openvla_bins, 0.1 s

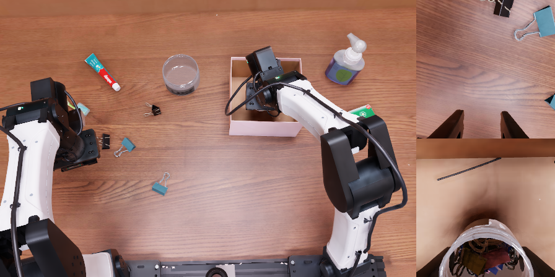R 145 -108 952, 1 -5 100, 100 2 -1, 49. L -278 52 807, 2 35 94, 96 -28 9, 29. Camera 908, -1 -33 -94

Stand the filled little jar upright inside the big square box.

128 128 128 128 128 128 121 128 128 128 128 128 128 79
